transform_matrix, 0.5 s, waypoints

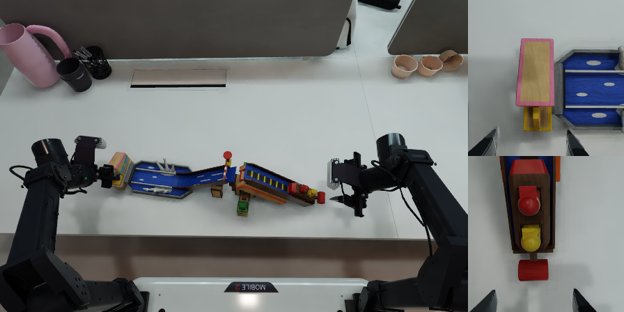R 289 -238 98, 10 56 -82, 99 -15 2, 55. L 337 413 119, 49 -8 -87, -15 -99 1, 49. Camera 2 7 865, 46 4 -89, 1 -100 -4
right matrix: 0.118 0.988 0.101 0.289 0.816 -0.155 0.558 -0.238 0.566 0.017 -0.824 0.098; gripper: 0.055
left matrix: 0.859 -0.153 0.488 0.337 -0.128 -0.988 -0.085 0.413 0.495 0.010 -0.869 0.119; gripper: 0.049

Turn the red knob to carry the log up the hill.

right matrix: 0.122 0.989 0.081 0.284 0.812 -0.147 0.565 -0.249 0.571 -0.003 -0.821 0.081; gripper: 0.056
left matrix: 0.859 -0.154 0.488 0.337 -0.130 -0.988 -0.084 0.413 0.495 0.009 -0.869 0.119
